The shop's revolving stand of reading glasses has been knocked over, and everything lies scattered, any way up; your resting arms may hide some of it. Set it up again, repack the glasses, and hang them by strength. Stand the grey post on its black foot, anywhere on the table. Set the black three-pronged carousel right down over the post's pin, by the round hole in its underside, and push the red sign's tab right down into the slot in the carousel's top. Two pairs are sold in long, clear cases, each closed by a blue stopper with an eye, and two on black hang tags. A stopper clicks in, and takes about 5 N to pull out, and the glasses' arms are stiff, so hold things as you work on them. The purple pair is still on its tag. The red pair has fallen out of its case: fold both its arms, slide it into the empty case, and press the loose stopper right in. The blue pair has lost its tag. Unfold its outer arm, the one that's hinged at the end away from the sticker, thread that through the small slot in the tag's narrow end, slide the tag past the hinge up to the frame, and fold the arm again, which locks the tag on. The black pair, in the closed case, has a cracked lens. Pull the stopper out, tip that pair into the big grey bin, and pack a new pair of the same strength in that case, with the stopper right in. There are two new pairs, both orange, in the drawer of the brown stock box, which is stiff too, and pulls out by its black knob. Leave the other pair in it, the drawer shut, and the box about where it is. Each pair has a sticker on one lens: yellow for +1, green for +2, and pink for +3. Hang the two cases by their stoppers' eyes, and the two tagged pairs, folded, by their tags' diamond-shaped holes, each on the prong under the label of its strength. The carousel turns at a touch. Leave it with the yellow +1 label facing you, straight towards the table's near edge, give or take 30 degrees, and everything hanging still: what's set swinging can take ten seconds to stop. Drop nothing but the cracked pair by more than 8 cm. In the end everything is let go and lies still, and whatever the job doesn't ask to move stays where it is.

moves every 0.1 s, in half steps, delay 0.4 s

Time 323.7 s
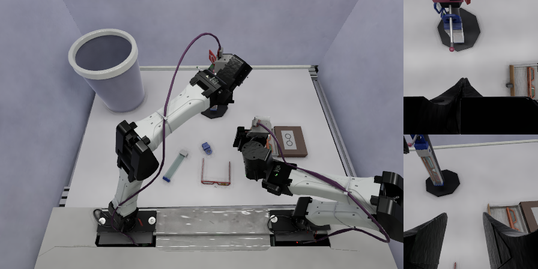C561 R538665351502514599600502498049 L516656379506569572600498494000

L507500518510498503500
L509500513508500501500
L509504509
L506508506
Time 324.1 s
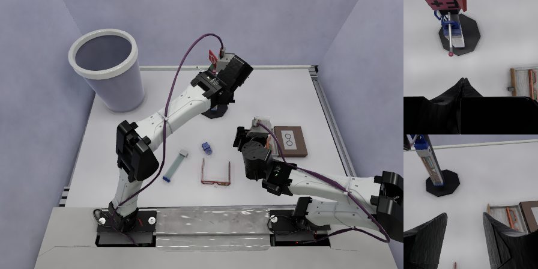C561 R538665351502514599600502498049 L516655381505566575600500494000

L502510502
L500510500
L500508498
L500504496
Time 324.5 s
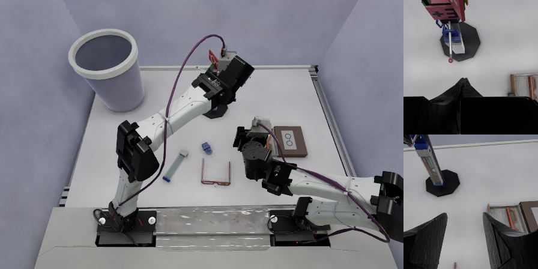C561 R538665351502514599600502498049 L517654383504562578600501494000

hold
hold
hold
L497512512
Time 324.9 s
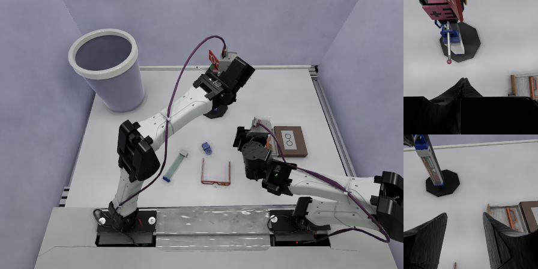C561 R538665351502514599600502498049 L517655383504562578600501494000

L496524528498498498500
L495532540498496498500
L497534544
L493526545
L494506534
L498494528504498494500
L500492526504500494500
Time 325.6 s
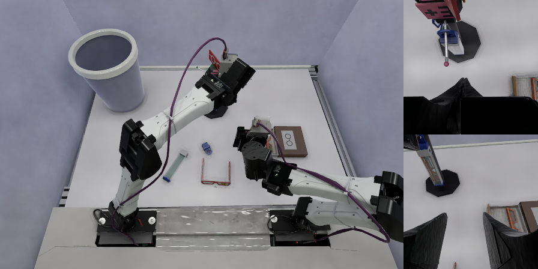C561 R538665351502514599600502498049 L518660385502564577600503495000

L500498526504500494500
L498498530504498494500
L498496530504498494500
L496498530
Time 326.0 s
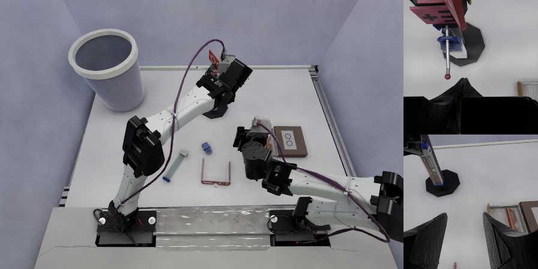C561 R538665351502514599600502498049 L517663388501564577600503496000

L498494526
L500486522504500494500
L501480518503500492500
L503478516503500492500
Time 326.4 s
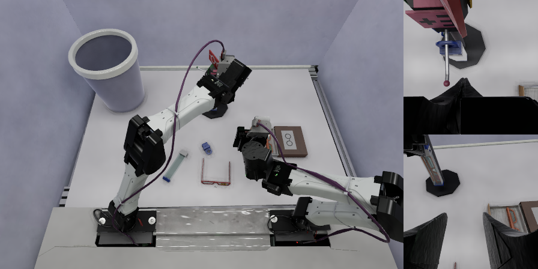C561 R538665351502514599600502498049 L516666391500564577600504497000

L503478516503500492500
L501478516503500492500
L501478514504500494500
L501482512504500494500
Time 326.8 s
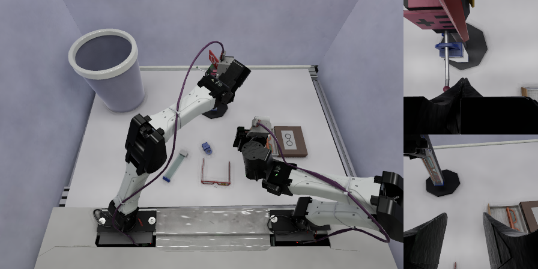C561 R538665351502514599600502498049 L516667391500565576600504497000

L502488506
L504496500
hold
L498496498
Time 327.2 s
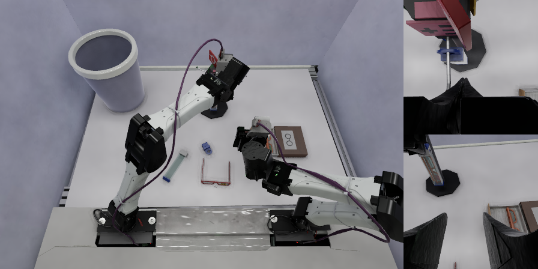C561 R538665351502514599600502498049 L516665393501564577600501498000

L494494498
L492494499
L488494499500502502500
L484494499500506500500
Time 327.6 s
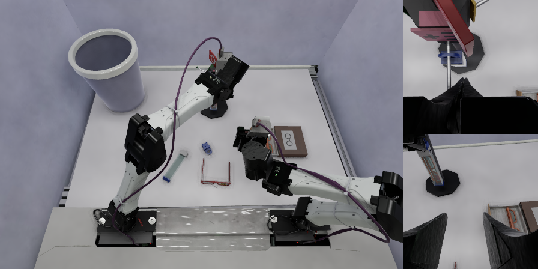C561 R538665351502514599600502498049 L516664394502563577600500497000

L482494497500508500500
L476494496500510500500
L473486492502514500500
L471468492504518498500
L470458494506520496500
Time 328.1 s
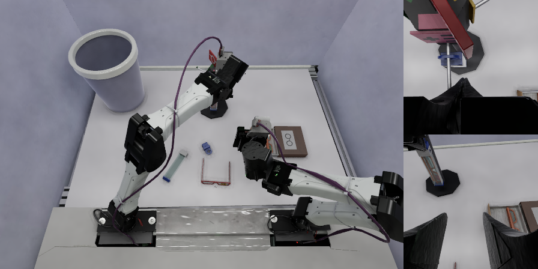C561 R538665351502514599600502498049 L516666395503564577600501495000

L468456498508524493500
L466464500506526496500
L466472502506530496500
L470472504506534496500
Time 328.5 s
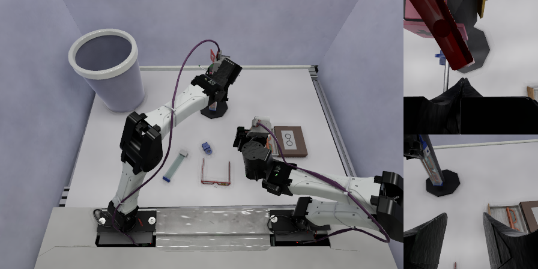C561 R538665351502514599600502498049 L513669394506566575599503489000

L472476506506536496500
L474472506506538496500
L479470510506540496500
L479472512506542496500
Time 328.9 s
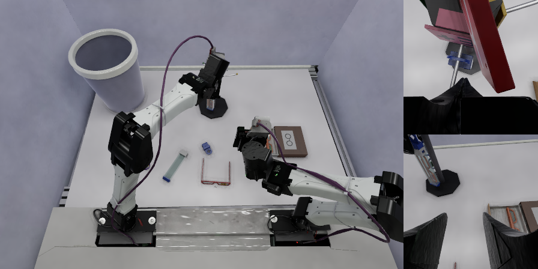C561 R538665351502514599600502498049 L508667396515565574598502479000

L483474513506542496500
L485476513504544496500
L491476515504544496500
L497476518504544496500
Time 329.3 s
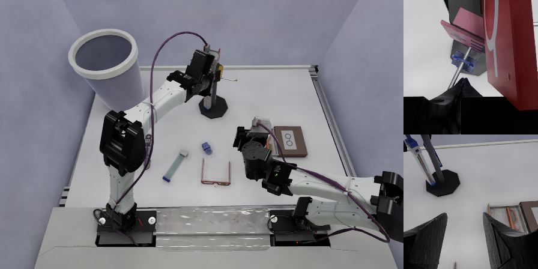C561 R538665351502514599600502498049 L502667400528565570592501462000

L503480520504542498500
L507498518500542500500
L507516512494540502500
L509520507492538503500
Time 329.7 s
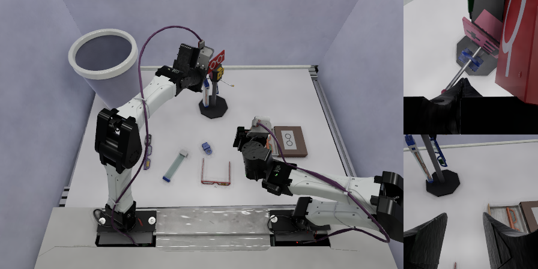C561 R538665351502514599600502498049 L498664404541563566585500447000

L508516505492536501500
L508512501492532501500
L510512497492530501500
L512514493490528501500
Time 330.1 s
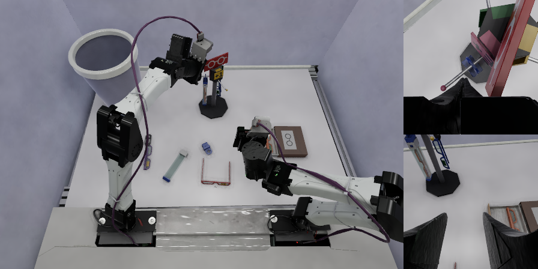C561 R538665351502514599600502498049 L498662410551561560575502434000

L511514489490524501500
L509516487490520501500
L509516483490516501500
L509516481490514501500
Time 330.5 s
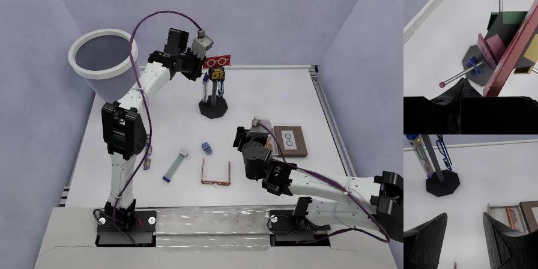C561 R538665351502514599600502498049 L499662414558561554567503426000

L509516481490512499500
L509516479490510499500
L512516471490508499500
L513514461490506499500
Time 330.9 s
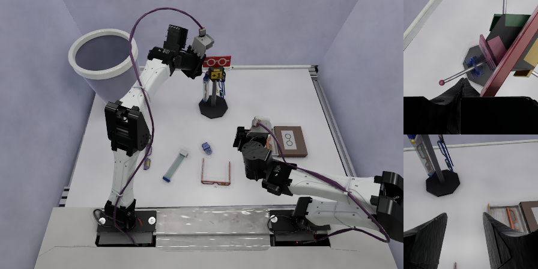C561 R538665351502514599600502498049 L499662415561561551562503422000

L496496450490506499500
L474476440492504499500
L459434435
L453398429506504496500
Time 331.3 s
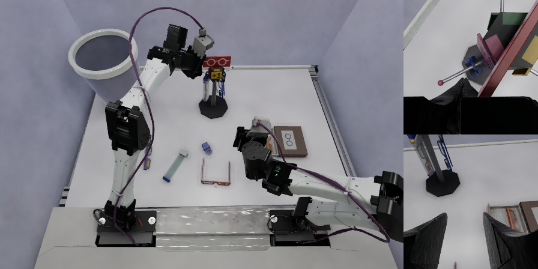C561 R538665351502514599600502498049 L499662414562561549561503421000

L460400447508502493500
L473430460506502496500
L490472469
L498502472492504501500
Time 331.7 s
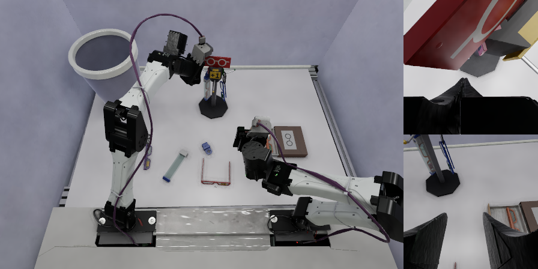C561 R538665351502514599600502498049 L496664408561565544560499420000

L498506472492504501500
L500504474492504499500
L500500478
L499492484
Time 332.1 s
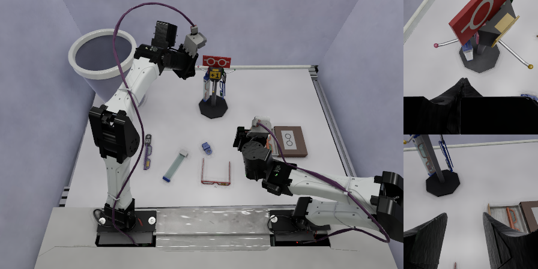C561 R538665351502514599600502498049 L493654406562562548560502420000

L499480492
L500478496
L500484498
L500492502
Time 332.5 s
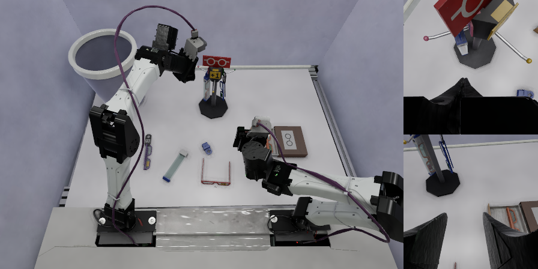C561 R538665351502514599600502498049 L493658404562564544559498419000

L500500502
L500504504
L500506504
L500506504
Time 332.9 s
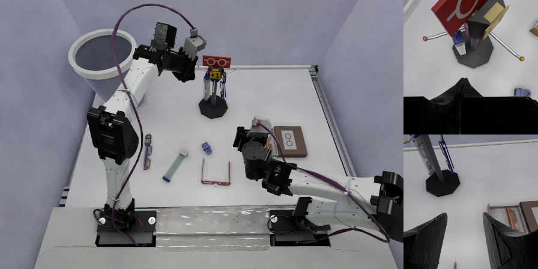C561 R538665351502514599600502498049 L493655402563563545558499419000

L500506504
L500506504
L500504504
L500504504
L500504504
L500504504
L500504504
L500504504
L500504504
L500504504
L500504504
L500504504
L500504504
L500504504
L500504504
L500504502
L500504502
L500504502
L498504502
L498504502
hold
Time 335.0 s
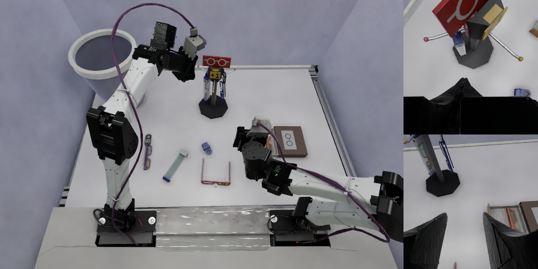C561 R538665351502514599600502498049 L493654403564563545558499419000

hold
hold
hold
hold
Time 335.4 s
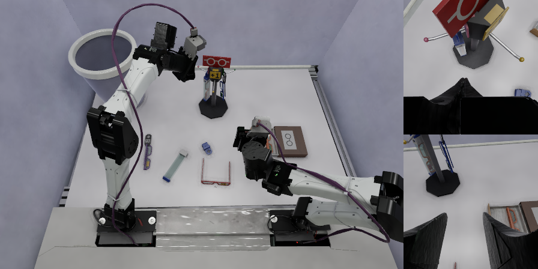C561 R538665351502514599600502498049 L493655403564563545558499419000

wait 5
L482510479494492504520
L463526461488484507520
L446540440483478509518
L435532429483472509522
L433506433489472509521
L435498438493472509515
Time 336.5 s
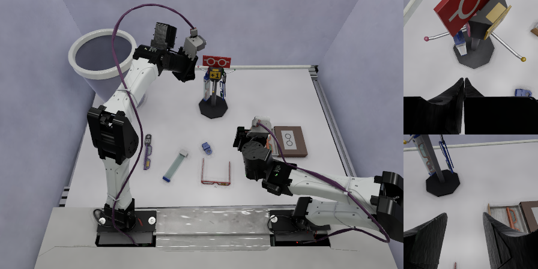C561 R538665351502514599600502498049 L492658402562565544560498420018

L437506438491472509511
L437522434487470509510
L435530433485470509508
L435532433483470511500
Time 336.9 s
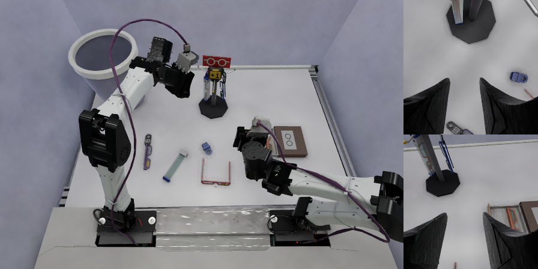C561 R538665351502514599600502498049 L483666393553574542568492427039

L435530433485470511500
L435530435485472511500
L433540433479470512500
L431546437477468514500
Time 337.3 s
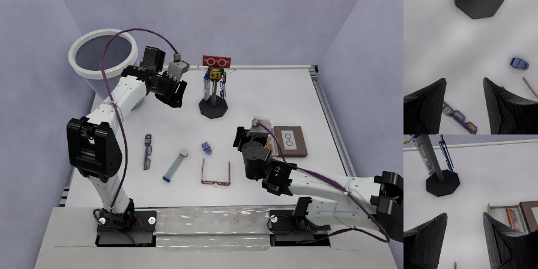C561 R538665351502514599600502498049 L474671383543580541577490437049

L442542446479472512500
L442548444473468514500
L442548446471466514500
L438556450467460516500
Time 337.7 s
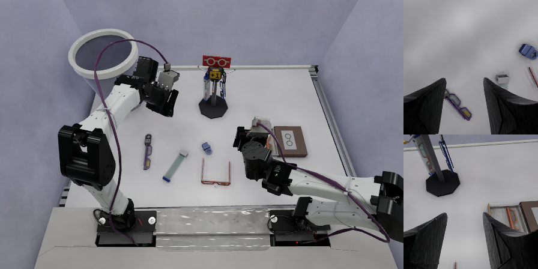C561 R538665351502514599600502498049 L465677376534585540586490449049

L432570449461458519500
L436580448459460519500
L442582448457464517500
L450570449463468515500
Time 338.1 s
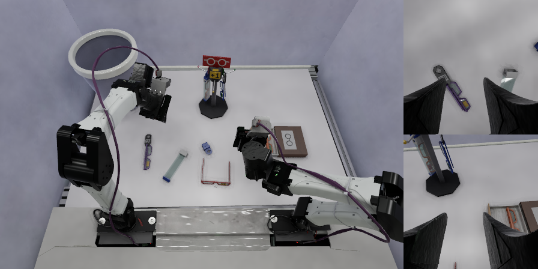C561 R538665351502514599600502498049 L456683372524590536593491463049

L467548454471478512500
L473538458475482510500
L477536460477486510500
L477536460477486510500
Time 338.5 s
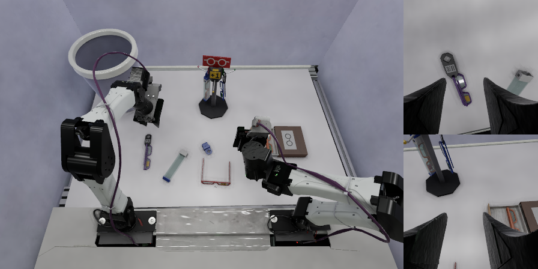C561 R538665351502514599600502498049 L448692370512596527598493482049

L475534462477486510500
L477530462478488508500
L479526463480488507500
L479524465480488507500
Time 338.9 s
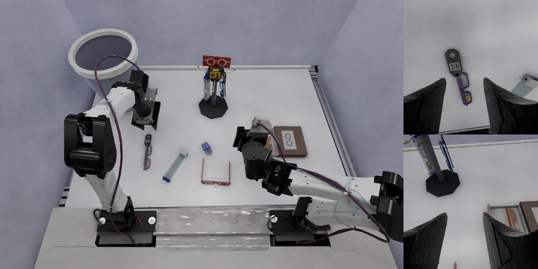C561 R538665351502514599600502498049 L445696369507597521599495490049

L481524465480490507500
L486520467482492507500
L490514469484494505500
L494508470486496505500
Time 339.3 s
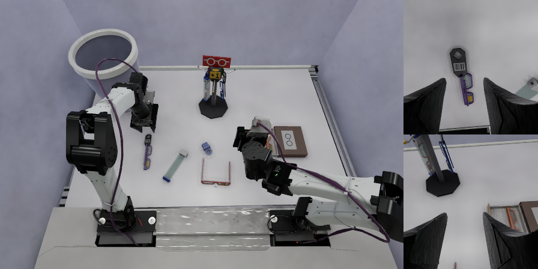C561 R538665351502514599600502498049 L442699368504598517600497496049

L494506470488498505500
L494506472488498505500
L494506472488498505500
L496506474488498503500
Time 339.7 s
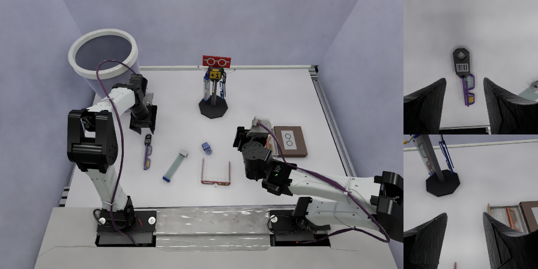C561 R538665351502514599600502498049 L441701367502599514600498499049

L496506478490500503500
L499506484494500500500
L499504490
L502504494
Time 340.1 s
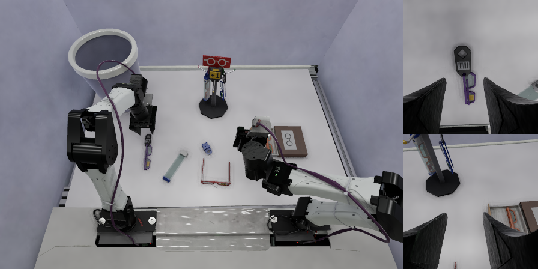C561 R538665351502514599600502498049 L440701366501599512600499500049

L502504496
L502502498
L500502500
hold
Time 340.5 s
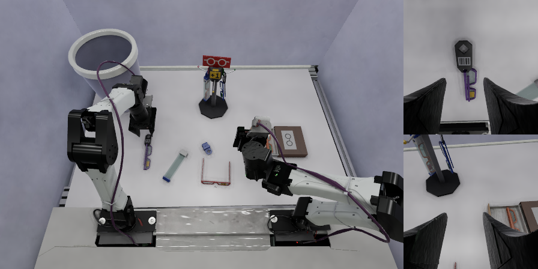C561 R538665351502514599600502498049 L440701364500600510600500500049

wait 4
L500516500
L498530498
L498534498502500498500
L496532504
L497528512506500498500
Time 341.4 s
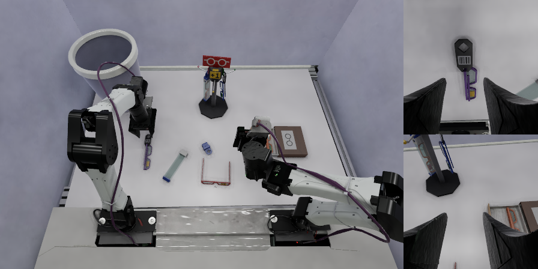C561 R538665351502514599600502498049 L440702363500600509600500500050

L499526514508500497500
L501522514506500498500
L501520512506502498500
L501520514506502498500
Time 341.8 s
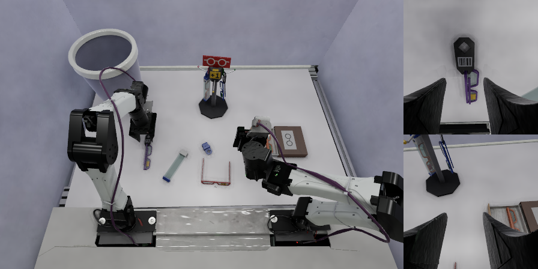C561 R538665351502514599600502498049 L439707361500600507600500501050

L501522512
L503520512
L503514510
L503508510
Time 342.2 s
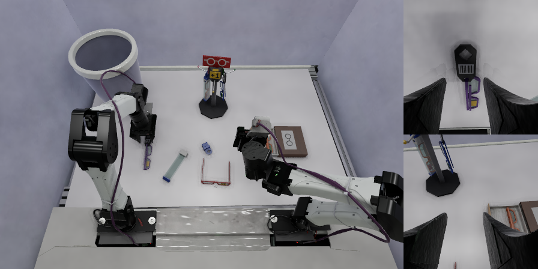C561 R538665351502514599600502498049 L439710361500600508600500501050

L503504510
L503502510
L503502510
L503502508
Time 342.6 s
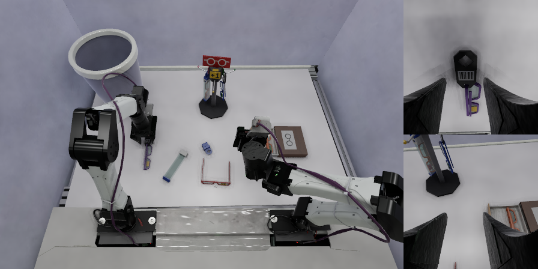C561 R538665351502514599600502498049 L439712361500600508600500501050

L500502504
hold
hold
hold
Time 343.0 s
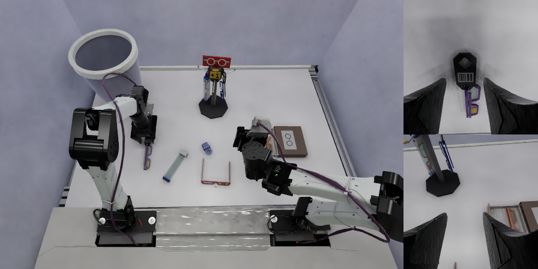C561 R538665351502514599600502498049 L439712362501600509600499501050

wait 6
L500500504500500498460
L500500504500500498460
L502502504500500498461
L502500502500500498476
L502500502500500498476
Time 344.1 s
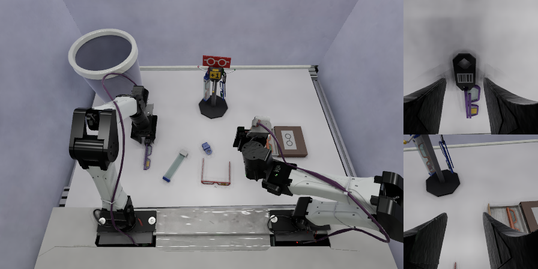C561 R538665351502514599600502498049 L439712362501600509600499500040

L502500504500500498476
L502500504
hold
hold
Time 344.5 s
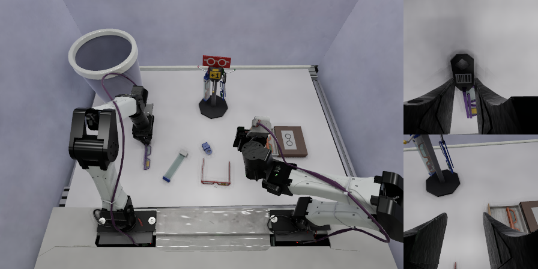C561 R538665351502514599600502498049 L439712362501600509600499500025

L502500504
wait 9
L504472504
L506442504
L529418514518500499490
L552396522536502499490
L572382527552502498490
L586376530562502498490
L587384534566498497490
L579396538564494497490
L575400539564492497490
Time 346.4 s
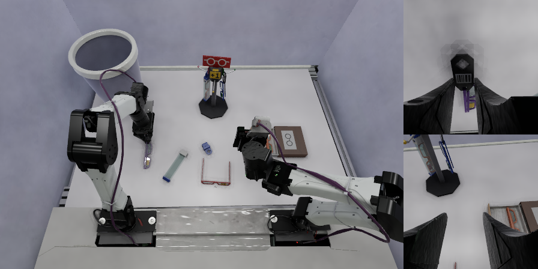C561 R538665351502514599600502498049 L444704363503598517600497498025

L575396543566492497490
L577394545570490497490
L580392548572490495490
L580400550574490493490
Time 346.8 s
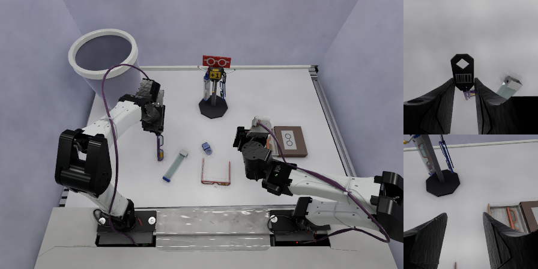C561 R538665351502514599600502498049 L458690366507590543600496493025

L578406551576490493490
L574414549576488491490
L572414549577488488490
L572412551579488484490
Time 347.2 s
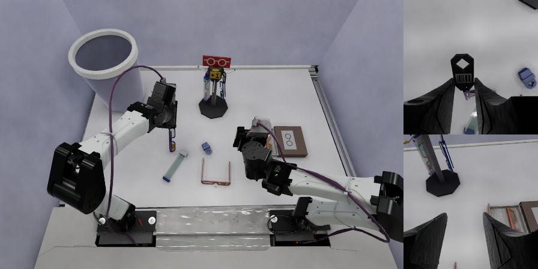C561 R538665351502514599600502498049 L471680369509576565599498489025

L574412553581490484490
L576416551581490484490
L580426548579492486490
L573432543575492487490
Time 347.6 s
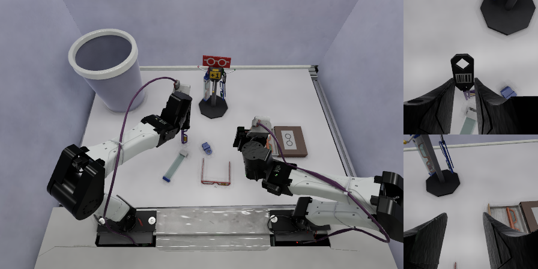C561 R538665351502514599600502498049 L483677372510556582599501487025

L563426538569492485490
L552420530563492481490
L532418520549490480490
L525424512543492481490
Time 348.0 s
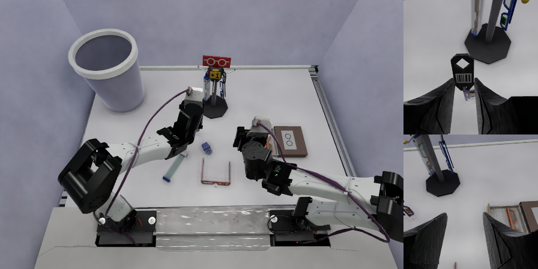C561 R538665351502514599600502498049 L495675378513530595599504485025

L521432509537492483490
L525444506533494486490
L524454504529496488490
L524452502527496488490
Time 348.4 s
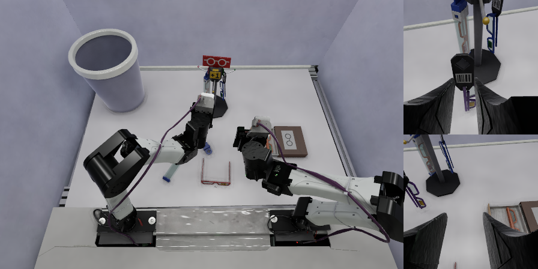C561 R538665351502514599600502498049 L502672381514511598599505486025

L524444504527496486490
L526442504527498484490
L526442504525498484490
L522440502521498484490
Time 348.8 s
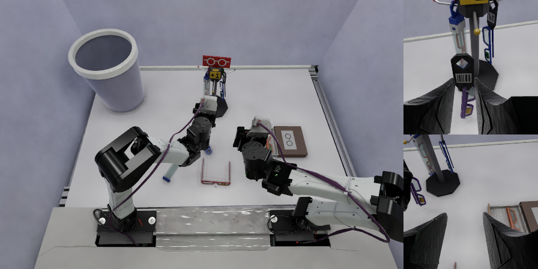C561 R538665351502514599600502498049 L505671383513500599599506487025

L518440501517498485490
L514442501515498485490
L512446501513498485490
L512450501513498485490
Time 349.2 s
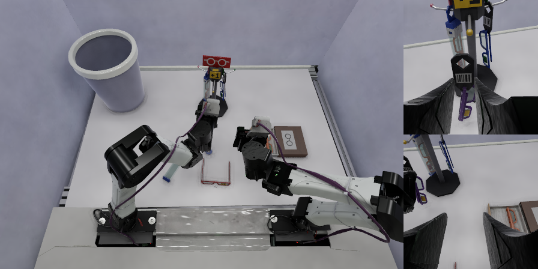C561 R538665351502514599600502498049 L507671383513494599599507487025

L512456499511498485490
L508472497507498489490
L502486498
hold
